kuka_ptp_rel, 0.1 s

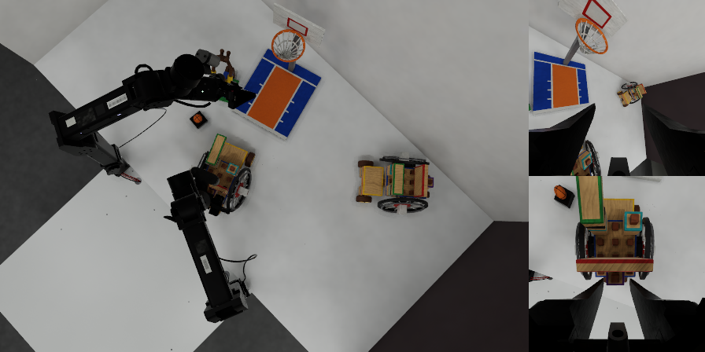R joints 67 93 93 -80 13 44, 163 -24 166, 21 7 -97, 37 -93 1, 44. L joints -25 96 113 -46 11 -51, 426 74 357, 69 -53 -50, 2 -67 74, 75. Camera 244 -179 1233, 8 7 -99, 71 -70 0

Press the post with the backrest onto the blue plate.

R: PTP_REL {A1 -0.16, A2 -0.08, A3 -1.26, A4 1.41, A5 -0.04, A6 -0.26}
R: GRIP(43.9)
L: GRIP(76.2)
